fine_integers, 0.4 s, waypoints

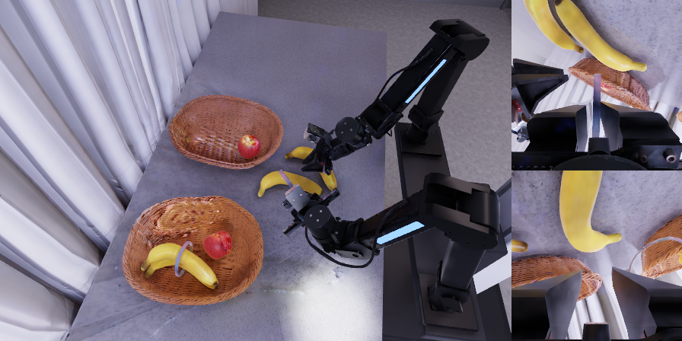R 341 -73 109, 73 15 -66, 8 95 30, 29. L 355 40 127, 43 -82 -39, 69 57 -44, 9. Camera 407 532 958, 7 -55 -83, -99 -13 0
34115,-7346,10916,2453,23023,3128,2922,35485,4050,12704,6164,20261,-10004,887

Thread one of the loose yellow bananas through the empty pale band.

33064,-6862,8708,3571,25411,827,6964,37162,7143,10336,6599,19518,-6706,0
